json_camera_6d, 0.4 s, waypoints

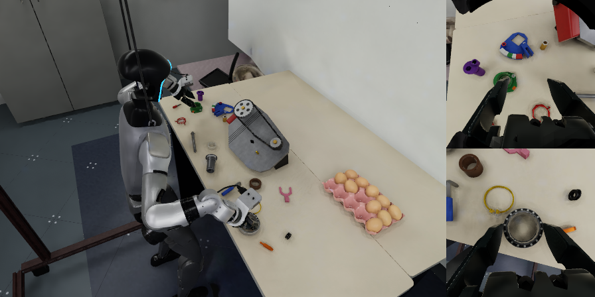R 80 223 971, 47 31 83, 64 53 -56, 62. L -134 -214 1394, 71 45 54, 15 66 -74, 66. Camera 863, 0 -74 -67
{"right": {"position": [0.080, 0.223, 0.971], "rotation": [0.614, -0.787, -0.051, 0.637, 0.533, -0.556], "gripper": 0.062}, "left": {"position": [-0.134, -0.214, 1.394], "rotation": [0.690, -0.605, -0.397, 0.150, 0.657, -0.739], "gripper": 0.066}}

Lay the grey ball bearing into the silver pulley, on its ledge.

{"right": {"position": [0.078, 0.227, 0.973], "rotation": [0.622, -0.782, -0.051, 0.631, 0.538, -0.559], "gripper": 0.022}, "left": {"position": [-0.134, -0.214, 1.394], "rotation": [0.690, -0.605, -0.398, 0.149, 0.656, -0.740], "gripper": 0.066}}
